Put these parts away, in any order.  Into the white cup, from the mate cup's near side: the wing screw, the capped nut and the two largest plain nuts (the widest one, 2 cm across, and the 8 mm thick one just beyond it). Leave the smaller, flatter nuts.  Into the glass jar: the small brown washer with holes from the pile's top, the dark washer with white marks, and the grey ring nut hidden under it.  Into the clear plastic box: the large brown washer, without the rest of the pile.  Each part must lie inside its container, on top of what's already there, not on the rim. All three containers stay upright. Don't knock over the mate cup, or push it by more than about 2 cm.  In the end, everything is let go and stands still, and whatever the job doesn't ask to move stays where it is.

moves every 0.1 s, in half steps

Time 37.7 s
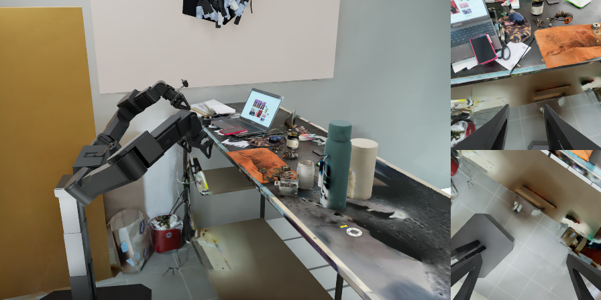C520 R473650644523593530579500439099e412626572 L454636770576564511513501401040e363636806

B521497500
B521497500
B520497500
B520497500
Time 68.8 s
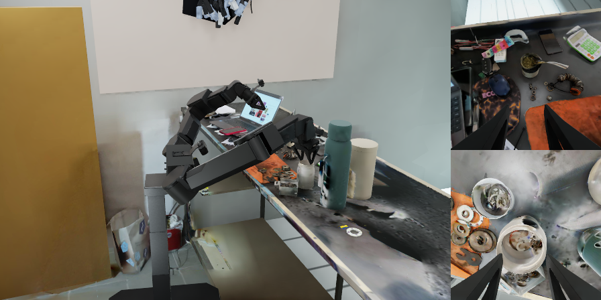C520 R583662654517598514561501421051e517619594 L548636772576564511513501401040e457636808

R455450550496492501512
R443478561494488503500
R437500562491488505500
R436516558489486507500
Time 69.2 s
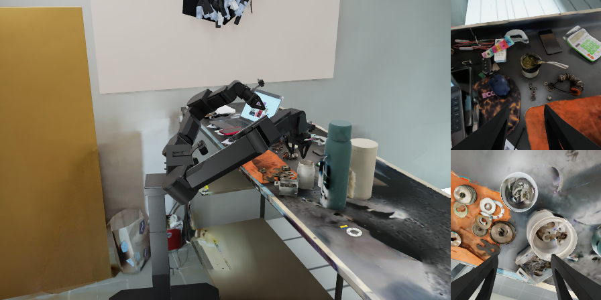C520 R574659662512599511564501423061e515615598 L548636772576564511513501401040e457636808

R438522556489484507500
R447536547491486507500
R456546541491486507500
R470554528491488509500
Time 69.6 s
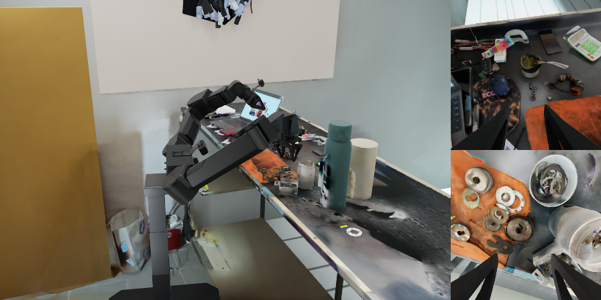C520 R566665668508600506568499427061e516614601 L548636772576564511513501401040e457636808

R481558520493490509500
R488548515493492507500e525522509
R490526511496494503500e515514508
R492520513
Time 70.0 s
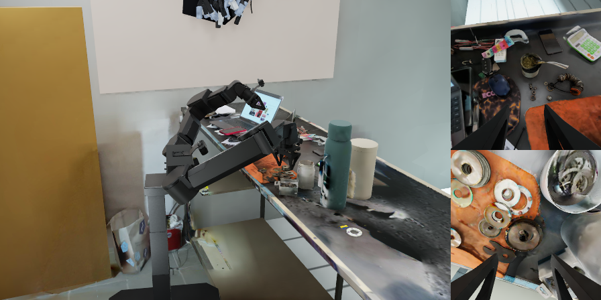C520 R564675670502600502571500430061e520618603 L548636772576564511513501401040e457636808

R495514509498496500500
R495518507
R497520508497496504500
R497518508
